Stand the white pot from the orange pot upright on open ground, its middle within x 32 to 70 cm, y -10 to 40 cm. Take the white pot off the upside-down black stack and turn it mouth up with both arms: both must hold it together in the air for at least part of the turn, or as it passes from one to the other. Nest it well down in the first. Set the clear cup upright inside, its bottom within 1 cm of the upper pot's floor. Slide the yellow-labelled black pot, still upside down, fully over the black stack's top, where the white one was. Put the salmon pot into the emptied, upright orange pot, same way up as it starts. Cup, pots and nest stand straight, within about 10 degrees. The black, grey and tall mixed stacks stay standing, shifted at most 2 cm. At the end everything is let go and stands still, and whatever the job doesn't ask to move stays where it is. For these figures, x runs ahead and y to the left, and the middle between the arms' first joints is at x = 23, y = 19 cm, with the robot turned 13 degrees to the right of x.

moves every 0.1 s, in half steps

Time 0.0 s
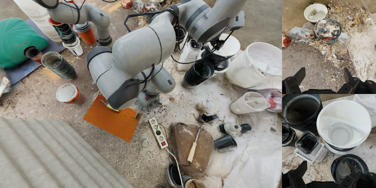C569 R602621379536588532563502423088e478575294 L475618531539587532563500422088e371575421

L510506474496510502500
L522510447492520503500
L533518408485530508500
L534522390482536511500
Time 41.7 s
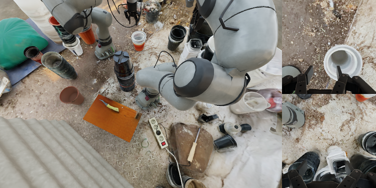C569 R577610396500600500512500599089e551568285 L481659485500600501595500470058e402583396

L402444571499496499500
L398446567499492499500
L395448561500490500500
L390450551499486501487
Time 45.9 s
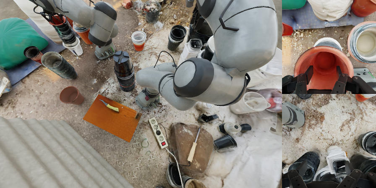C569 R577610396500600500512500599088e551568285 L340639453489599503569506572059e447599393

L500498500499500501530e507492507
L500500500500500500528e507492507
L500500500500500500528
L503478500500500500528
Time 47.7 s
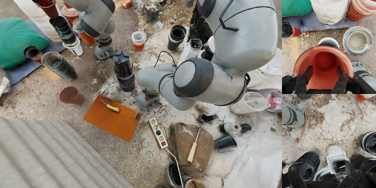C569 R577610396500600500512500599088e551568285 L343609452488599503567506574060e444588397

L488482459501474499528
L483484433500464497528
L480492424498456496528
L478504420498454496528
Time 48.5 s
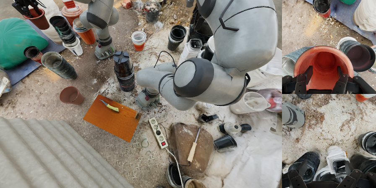C569 R577610396500600500512501599088e551568285 L336609421493600497509504599060e449581406

L478522409500454497528
L483538400501454499528
L487548393501454499528
L496560393503456500528
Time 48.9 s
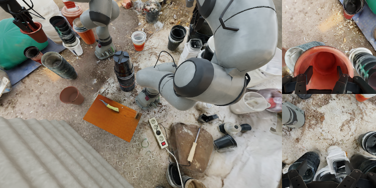C569 R577610396500600500512501599088e551568285 L333618399496600496474503597060e450578408

L501562395501456499528
L511562396501456499528
L516562397501454499528
L521560397503454500528
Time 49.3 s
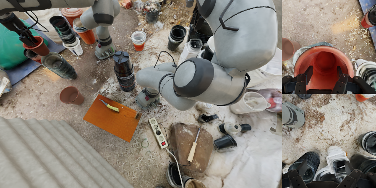C569 R577610396500600500512501599088e551568285 L335627381497600497448501585060e451578409

L500500500500500500528
L500500500500500500529
L500498527498504496529
L500494511499500499529
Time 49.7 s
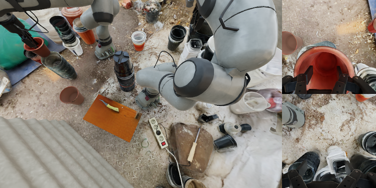C569 R577610396500600500512501599088e551568285 L335627381498600496442503582059e450577409

L501494501500500500529
L503500500500500500529
L501500501500500500529
L501500501500500500529
L500500500500500500529
L500474500500500500529
L500448500500500500529
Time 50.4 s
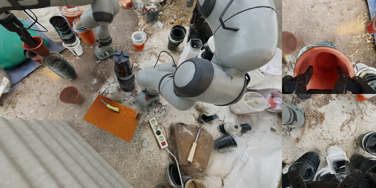C569 R577610396500600500512501599088e551568285 L336624381498600496442502582059e450576410

L501434496500498500529
L500440492500498497529
L500460470501490499529
L504470449501484499529
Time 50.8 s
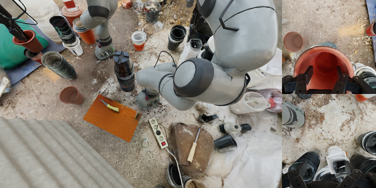C569 R577610396500600500512501599088e551568285 L336613376499600495438503578059e446573411

L505486418503476500529
L507492398503472500529
L508504385503472500529
L511512385501474499529
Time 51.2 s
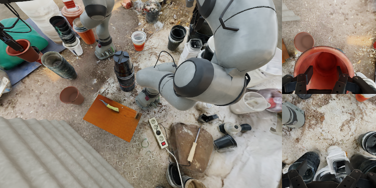C569 R577610396500600500512501599088e551568285 L339612355499600497423501564059e441571410

L516530397501482499529
L519540411500490500529
L528562431501496501529
L536578440501500501529
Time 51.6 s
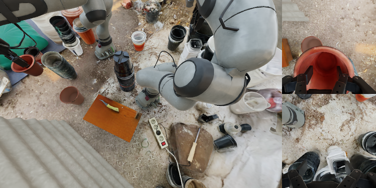C569 R577610396500600500512501599088e551568285 L345623338500600498419501558059e440574406

L543594450503488500529
L548598454503476500529
L548602460501472501529
L547604461499472501529
